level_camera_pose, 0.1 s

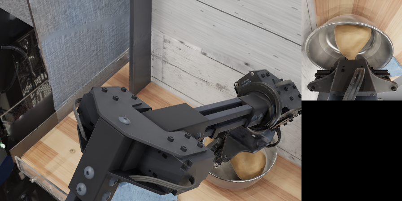R 94 572 411, -39 90 21, -43 3 -90, 17. Camera 611, 0 76 65, 100 0 0
R524643353461590521457503410017

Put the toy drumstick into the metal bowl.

R524644353460590520457501410000
